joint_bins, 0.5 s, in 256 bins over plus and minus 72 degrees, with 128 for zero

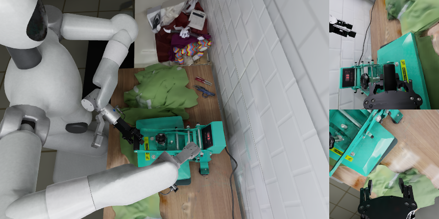R joints 141 60 -148 -93 62 62 51, 420 -374 254, 8 6 -99, 64 -77 0, 65. L joints -76 3 108 -115 -60 58 48, 316 -200 186, 62 -59 -51, -62 3 -79, 28. Camera 401 -495 1054, 4 45 -89, 100 -9 0

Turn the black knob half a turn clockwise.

128 138 128 138 102 113 150 237 101 133 107 124 107 131 110 99
